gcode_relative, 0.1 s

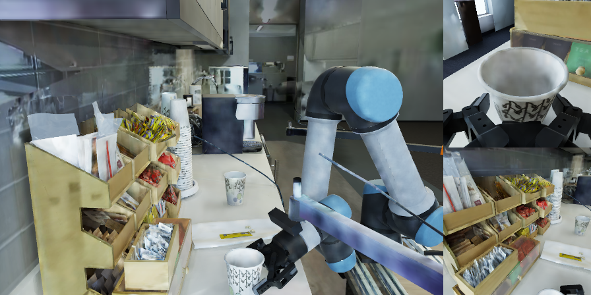R 422 360 59, 78 46 -42, 51 -86 0, 85. Camera 432 1108 542, 6 -97 -23, -100 -6 0

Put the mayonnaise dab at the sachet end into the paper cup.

G91 G1 X-10.4 Y-6.0 Z8.1 A0.0 B0.0 C0.0 S84.5
